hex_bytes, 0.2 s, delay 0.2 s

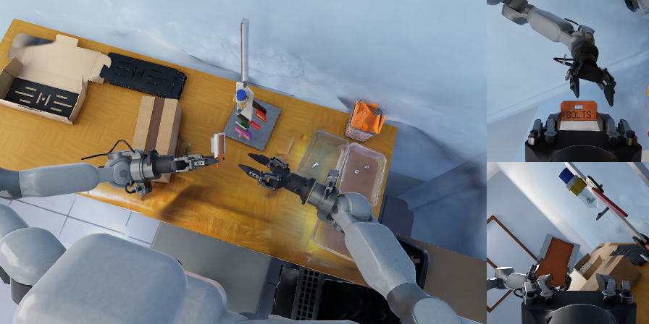R 9 1011 296, -89 5 45, 36 68 64, 71. L -69 994 292, 97 -23 2, 21 89 40, 55. Camera 1282, 0 96 28, 100 0 0

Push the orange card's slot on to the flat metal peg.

80EA038047317FB4F43197EE80A804777686511D6A
